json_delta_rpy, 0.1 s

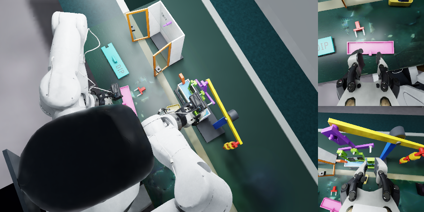R 435 38 271, 87 6 -49, 7 -100 0, 19. L 146 277 64, 70 -11 -70, -15 -99 0, 34. Camera 187 -75 1213, 10 21 -97, 90 -45 0

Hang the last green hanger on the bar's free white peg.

{"right": {"position": {"x": 1.5, "y": 1.2, "z": 0.5}, "rotation": {"roll": 0.0, "pitch": -0.2, "yaw": 0.0}, "grip": 0.00}, "left": {"grip": 0.30}}
